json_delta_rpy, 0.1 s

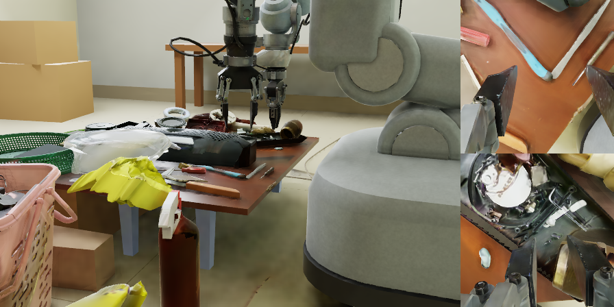R 228 -275 53, -1 -1 -100, -1 -100 1, 25. L 221 43 112, 4 -7 -100, -86 -51 0, 52. Camera -143 1069 318, 34 -91 -24, -94 -35 0

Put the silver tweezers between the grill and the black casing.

{"right": {"position": {"x": 2.4, "y": -4.4, "z": 13.8}, "grip": 0.26}, "left": {"position": {"x": -4.2, "y": -4.1, "z": -3.6}, "rotation": {"roll": 0.3, "pitch": 0.3, "yaw": -3.2}, "grip": 0.43}}
